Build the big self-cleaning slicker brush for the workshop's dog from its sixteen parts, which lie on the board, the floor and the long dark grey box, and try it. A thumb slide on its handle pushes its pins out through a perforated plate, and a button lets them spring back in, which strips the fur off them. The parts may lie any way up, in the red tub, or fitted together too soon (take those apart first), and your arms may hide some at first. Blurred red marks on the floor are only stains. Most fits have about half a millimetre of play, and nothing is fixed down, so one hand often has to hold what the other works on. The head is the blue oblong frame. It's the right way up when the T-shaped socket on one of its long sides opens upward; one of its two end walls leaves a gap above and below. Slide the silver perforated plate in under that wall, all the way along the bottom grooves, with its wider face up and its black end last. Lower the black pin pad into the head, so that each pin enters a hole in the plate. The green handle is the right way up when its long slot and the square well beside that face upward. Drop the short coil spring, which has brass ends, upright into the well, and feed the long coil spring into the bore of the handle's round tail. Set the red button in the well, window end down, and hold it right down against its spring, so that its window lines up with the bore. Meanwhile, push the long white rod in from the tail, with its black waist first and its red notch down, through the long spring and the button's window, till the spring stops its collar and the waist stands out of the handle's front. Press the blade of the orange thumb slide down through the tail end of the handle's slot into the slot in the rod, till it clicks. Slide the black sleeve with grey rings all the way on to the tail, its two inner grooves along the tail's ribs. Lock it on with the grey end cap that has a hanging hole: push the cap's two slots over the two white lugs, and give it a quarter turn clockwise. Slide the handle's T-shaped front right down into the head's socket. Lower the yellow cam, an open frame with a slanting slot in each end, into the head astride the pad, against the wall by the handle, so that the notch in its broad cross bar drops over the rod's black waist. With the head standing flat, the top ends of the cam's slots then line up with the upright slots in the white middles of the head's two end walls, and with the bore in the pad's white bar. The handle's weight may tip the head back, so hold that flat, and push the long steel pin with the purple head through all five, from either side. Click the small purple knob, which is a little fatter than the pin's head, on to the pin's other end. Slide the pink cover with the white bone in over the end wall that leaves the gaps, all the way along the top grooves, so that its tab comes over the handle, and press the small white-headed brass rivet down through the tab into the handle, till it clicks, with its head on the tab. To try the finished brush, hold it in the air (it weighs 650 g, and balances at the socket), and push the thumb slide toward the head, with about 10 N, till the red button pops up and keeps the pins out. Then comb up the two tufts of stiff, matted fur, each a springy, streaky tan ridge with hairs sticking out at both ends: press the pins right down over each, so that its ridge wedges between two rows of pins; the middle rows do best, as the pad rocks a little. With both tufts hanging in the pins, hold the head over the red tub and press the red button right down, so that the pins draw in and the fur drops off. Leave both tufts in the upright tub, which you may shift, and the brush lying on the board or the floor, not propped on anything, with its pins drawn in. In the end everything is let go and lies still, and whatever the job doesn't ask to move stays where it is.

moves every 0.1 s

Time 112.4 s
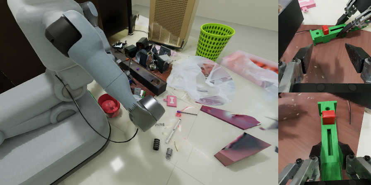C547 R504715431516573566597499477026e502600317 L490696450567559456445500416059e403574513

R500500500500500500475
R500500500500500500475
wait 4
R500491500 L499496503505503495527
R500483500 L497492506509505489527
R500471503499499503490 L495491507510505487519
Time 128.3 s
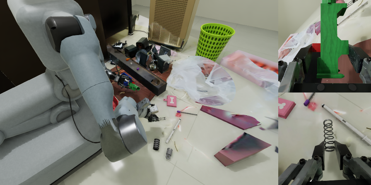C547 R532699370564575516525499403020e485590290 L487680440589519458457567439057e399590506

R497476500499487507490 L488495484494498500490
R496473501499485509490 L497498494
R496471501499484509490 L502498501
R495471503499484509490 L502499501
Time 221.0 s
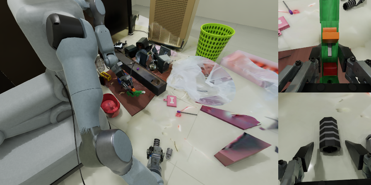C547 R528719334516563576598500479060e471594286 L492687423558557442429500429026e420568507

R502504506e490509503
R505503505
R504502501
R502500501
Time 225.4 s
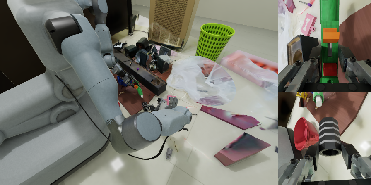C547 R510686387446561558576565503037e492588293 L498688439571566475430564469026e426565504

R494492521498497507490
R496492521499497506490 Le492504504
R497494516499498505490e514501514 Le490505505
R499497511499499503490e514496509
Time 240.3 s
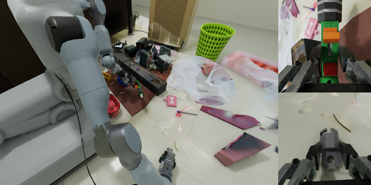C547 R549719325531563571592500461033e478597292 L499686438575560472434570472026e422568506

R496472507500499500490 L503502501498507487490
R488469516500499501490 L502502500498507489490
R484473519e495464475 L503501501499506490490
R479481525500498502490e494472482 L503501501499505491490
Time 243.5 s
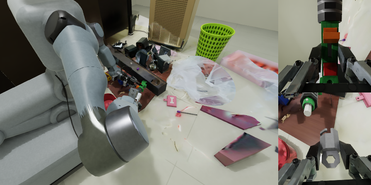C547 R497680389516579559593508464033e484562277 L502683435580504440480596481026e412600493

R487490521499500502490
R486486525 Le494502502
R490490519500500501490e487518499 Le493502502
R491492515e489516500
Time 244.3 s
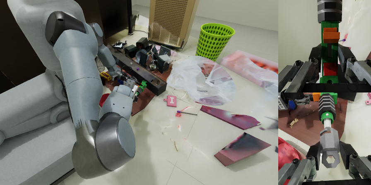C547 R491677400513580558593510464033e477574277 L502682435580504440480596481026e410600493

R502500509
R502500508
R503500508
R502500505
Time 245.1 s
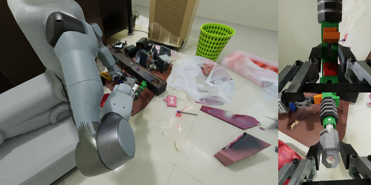C547 R491677403513580558593510464033e477577279 L502682435580504440480596481026e409601494

R502499500
R502499501
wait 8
R501501502499500500490
R502502504
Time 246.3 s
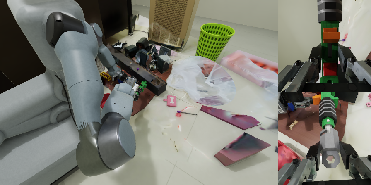C547 R492677404514581558593510464033e477578279 L502682435580504440480596481026e409601494

R502501507499500501490
R502502506
R502500505e506502504
Re507499502
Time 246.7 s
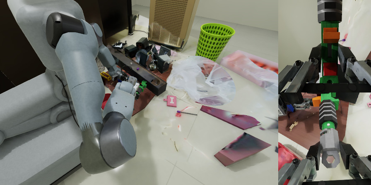C547 R493677406513581557593510464033e478581280 L502682435580504440480596481026e409601494

hold
hold
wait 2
R500500502
R501501504
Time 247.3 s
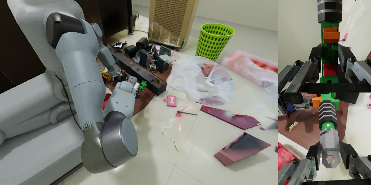C547 R493677406513581557593510464033e479580281 L502682435580504440480596481026e409601494

R501502505
R501502505e507502504
R500501504e509501505
R501501504
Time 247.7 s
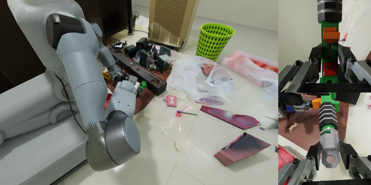C547 R494678408513581557593510464033e480582282 L502683435580504440480596481026e409601494

R500501503
hold
hold
hold
R500501502
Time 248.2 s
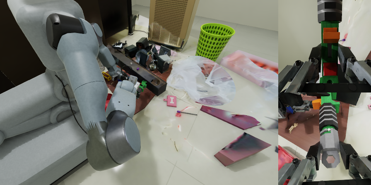C547 R494678409513581557593510464033e480583283 L502683435580504440480596481026e409601494

R501501503
R501501504
R501501504
R501501503e508499503
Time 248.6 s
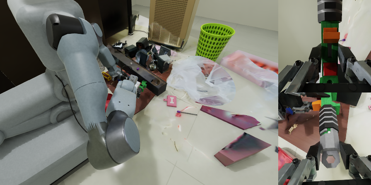C547 R494679410513581557593510464033e480584283 L502682435580504440480596481026e409601494

Re508497502
hold
hold
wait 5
R499500499502502506490
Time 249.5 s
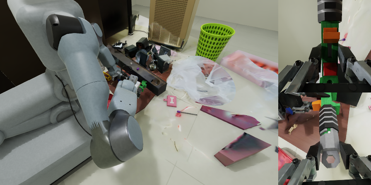C547 R494679410512581557592512464033e482583284 L502683435580504440480596481026e409601494

R499500499504503512490
R500500499505504514490
R500500499505504514490
R500500499505504514490
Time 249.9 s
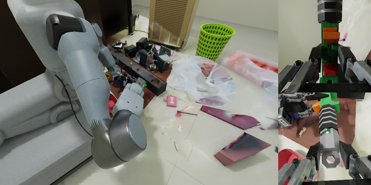C547 R494680410499578563586533460033e484579283 L502683435580504440480596481026e409601494

R500500499505504514490
R500500499505504513490e505494500
R500500499505504513490e504496501
R499501499504503514490
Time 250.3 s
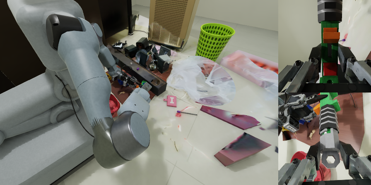C547 R494680409487571569574553459033e485578283 L502682435580504440480596481026e409601494

R500501500504504514490
R500501500505504514490
R500501500505504514490
R500501500505504514490
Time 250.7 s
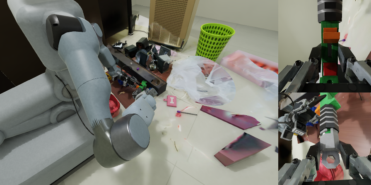C547 R493681409478563574561568460033e485579283 L502682435580504440480596481026e409601494

R500501500505504514490
R500501500504504514490
R500501500504504514490e503507505
R500501500505504514490e504507506
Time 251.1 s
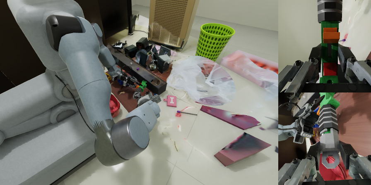C547 R493681409470551581540584462033e484583285 L502682435580504440480596480026e409601494

R499501500505504514490
R499501500505504514490
R499501500505504514490
R499502501504504514490e505509509
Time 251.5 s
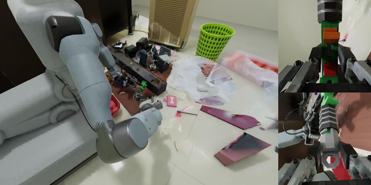C547 R492682409466538586520592467033e484588288 L502682435580504440480596480026e409601494

R499501501504504515490e508508510
R499501500505504514490
R499501500505504514490
R499501500505504515490e505511511
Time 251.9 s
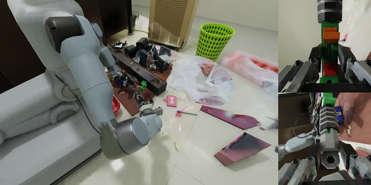C547 R491682410465526590501596473033e485592291 L502682435580504440480596480026e409601494

R500501501505504515490e508509513
R499502501504503514490
R499502501504503514490
R499501500503502508490
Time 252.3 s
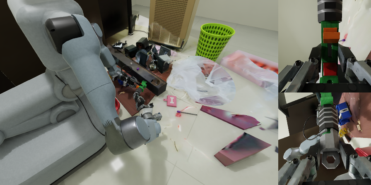C547 R490683410466511593478596481033e486597296 L502683435580504440480596481026e409601494

Re504500503
Re505498501
hold
hold
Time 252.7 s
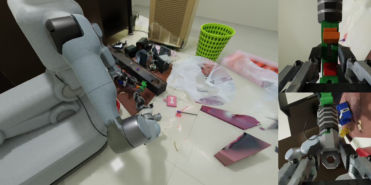C547 R490683410466510593477596481033e487597297 L502683435580504440480596481026e409601494

hold
R499500500500500501520
R499500500500500500520
R499500500500500500517
R499500500500500500505
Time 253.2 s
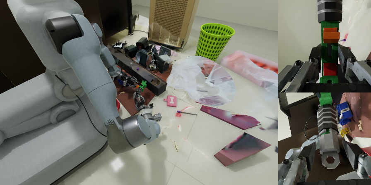C547 R490683410466510594477595481051e487596297 L502682435580504440481596480026e409601494

hold
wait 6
R506499486
R511497472
R510501475
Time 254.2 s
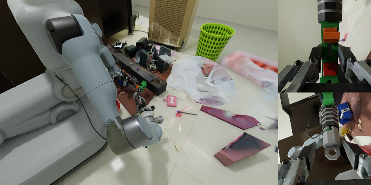C547 R493681404466509594477596482051e488594295 L502682435580504440480596481026e409601494

R506502480499499498500e514488501
R505500479501497496500e516488503
R502505494502494490540 L490502505505503505490
R495509515504492486540 L480503510510506511490
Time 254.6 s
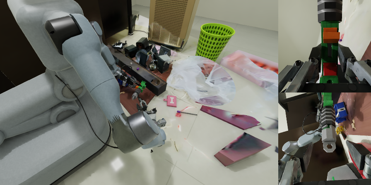C547 R493683400461512591488598483072e492592297 L499684436577512438474596486026e408597497

R491505527507492485538 L475500516511506512490
R493506526506492485520 L476498512510506511490
R493506525505492485509e511508518 L474500509510507512490
R493506526506492485500e511508519 L475500511510507512490
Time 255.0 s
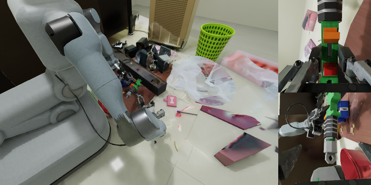C547 R491685410453513587512599491101e494597303 L490686441567536435457590505026e406581509

R490506525506491485500 L476500513510507512490
R490507526505491485500 L475500512511507512490
R492506525505492485500 L475500513511506512490
R491505526506492485500 L475500513510506512490
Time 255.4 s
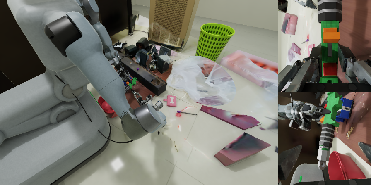C547 R487688421446519582535594502101e497600310 L480688446552557437442578523026e406566514

R490505526506491486500 L475501513510507512490
R490505527506491486500 L475501513511507512490
R492506527506492485500 L475501513511506512490
R491506526506492485500 L475501512511506512490
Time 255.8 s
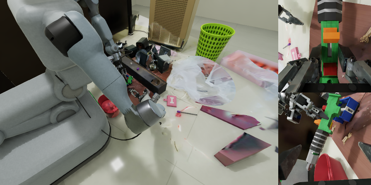C547 R483690431441525577553583515101e499603317 L469690451535575444432561540026e409554515

R490505526506491485500 L475502513511507512490
R490504526506491485500 L475502513511507511490
R490504527506491485500 L475502513511507512490
R489505527505491485500 L474502513510507512490
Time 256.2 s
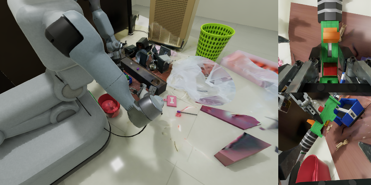C547 R479693442437533571568568529101e500606324 L459693456515588455428541555026e414545514

R489504527506492485500e500508517 L475501513510507512490
R489504526506491485500e499508517 L474503515511506513490
R490504526506492486500 L475503514511507512490
R491503527506492486500 L474503514511507512490
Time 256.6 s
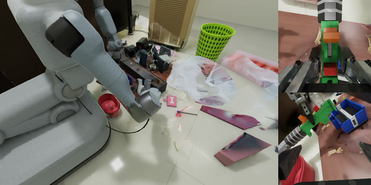C547 R475695452437542566577548542101e501608331 L448695461494595468428518567026e422540509

R489505526506491485500 L474504515511506512490
R489504527506491485500 L475505515511507512490
R489504526506491485500 L483513511508505508490
R489504526506491485500 L492521506504502504490e500523501
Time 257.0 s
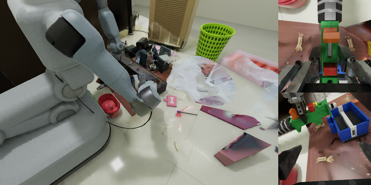C547 R471697463440551562579526555101e502609339 L440699465479596482432500574026e430541504

R489504524505492487500 L494516505e491520507
R490503520504493489500 L499506501
R493503516503494491500
R496501510502497495500
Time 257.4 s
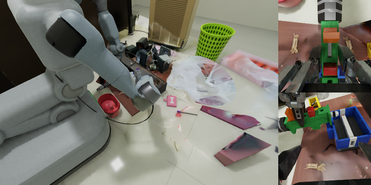C547 R467698470442556559577512563101e502610345 L439702466478596482432498573026e427545506

R497501508502498496500 Le492504506
R498503507502497495500 Le490505507
R496501509502496495500
R498501509501497496500
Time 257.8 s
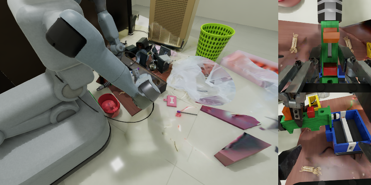C547 R465698472443558559575506566101e503610348 L439702466478596482432498573026e425546508

R498502507501498496500
R498502507501498495500e497503505
R497502506501498496500
R497499505 Le495503503
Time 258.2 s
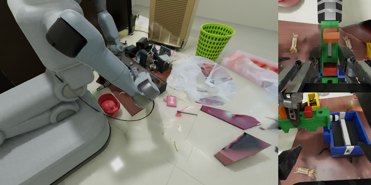C547 R464699475445560558573500569101e502611350 L439702466478596482432498573026e425547508

R499500502 Le495503503
hold
hold
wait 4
L500503500
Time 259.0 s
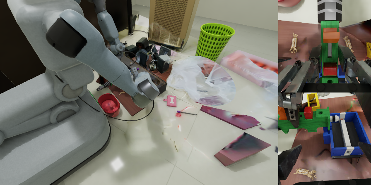C547 R464699476445560558573500569101e502611350 L439702466478596482432498573026e424547508

L499506500501501499490
L499507500
L499505499
L499503500
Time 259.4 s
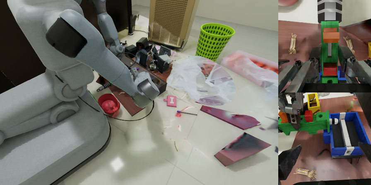C547 R464699476445560558573500569101e502611350 L439704466479596483433498574026e424549508

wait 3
L500502500
L500504501
L500505501
L499505501
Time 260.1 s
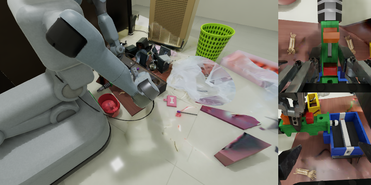C547 R464699476445560558573500569101e502611350 L439706466479596483433498574026e425550508

L499505500
L499505500
L500505500e495508502
L500505501e494508503
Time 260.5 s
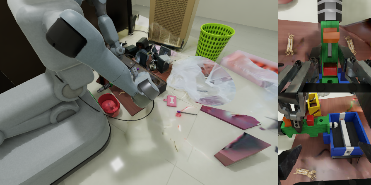C547 R464699476445560558573500569101e502611350 L438708466479596484433498574026e424552508

L500503500
hold
hold
hold
L501505500
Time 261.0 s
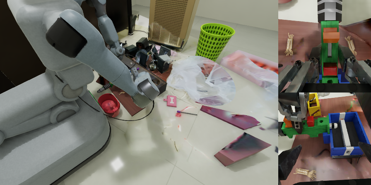C547 R464699476445560558573500569101e502611350 L438708466479596483433498574026e423554508

L501509500
L500507499
L500506499
L501507499
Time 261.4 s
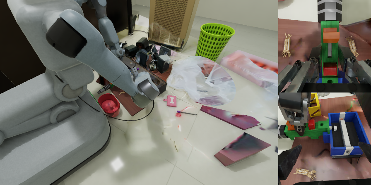C547 R464699476445560558573500569101e502611350 L438711467479596484433498574026e424556508

L501507499
L501506500
L501506500e496508501
L501506499e495509502
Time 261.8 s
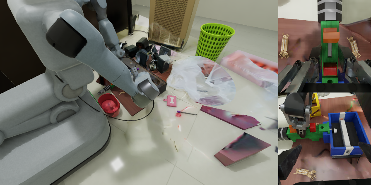C547 R464699476445560558573500569101e502611350 L438714467479596484433498574026e424559507

L501506499
L501503499
hold
hold
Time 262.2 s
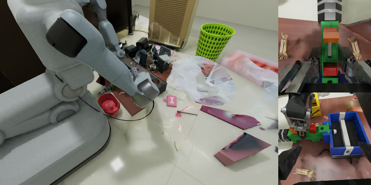C547 R464699476445560558573500569101e502611350 L438715466479596483433498574026e423560508

hold
R508506504503500502500
R516512508506500505500
R524518509505501505500
R526519509505502505500
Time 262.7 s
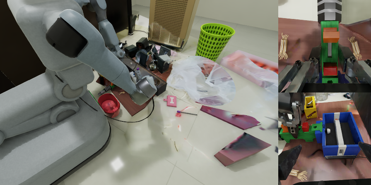C547 R469702479441551562572499570101e499613357 L438715466479596483433498574026e423560508

R520517511505502504500
R516519510503502503500
R505515510
R499512510
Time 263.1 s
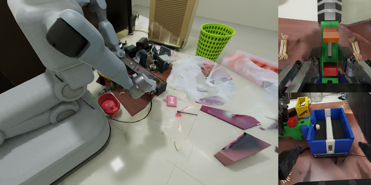C547 R473708483440546565573499569101e494616367 L438715466479596483433498574026e423560507

R494508509
R494506508
R495506506
R498504503
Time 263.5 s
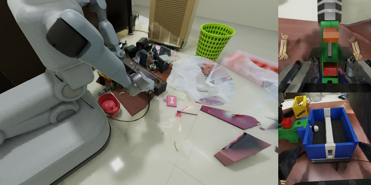C547 R470710487440546565573499568101e491617373 L438715466479596483433498574026e423560507

R498503503
R498503504
R496503505
R496504505
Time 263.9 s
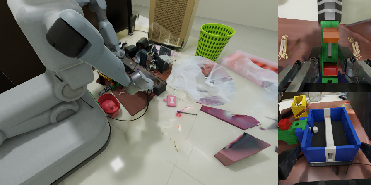C547 R468711488440546565573499568101e489617375 L438715466479596483433498574026e423560507

R497504503
R499502501500500500460
R501501500500500500460
R501500500500500500460
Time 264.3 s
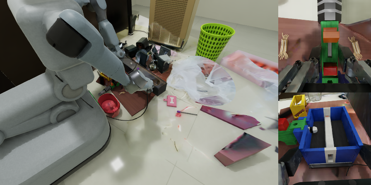C547 R468712489440546565573499568088e488617377 L438715466479596483433498574026e423560507

R500500500500500500460
R500500500500500500460
R500500500500500500460
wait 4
L500500500500500500525
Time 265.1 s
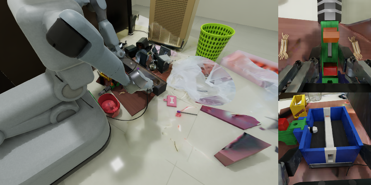C547 R468712489440546565573499568088e488617377 L438715466479596483433498574026e423560507

L500500500500500500525
L499500500500500500521
L499500500500500500506
hold
